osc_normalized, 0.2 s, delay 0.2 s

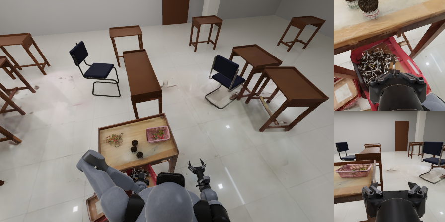R 409 -196 314, 95 18 -27, 19 -98 0, 90. L 280 194 137, 46 1 -89, 3 -100 0, 3. Camera -78 11 1427, 66 3 -75, 6 -100 1

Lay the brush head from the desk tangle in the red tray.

[0.000, 0.000, 0.000, 0.000, 0.000, 0.000, -1.00, 0.000, -0.059, -0.171, 0.001, -0.019, -0.028, 1.00]
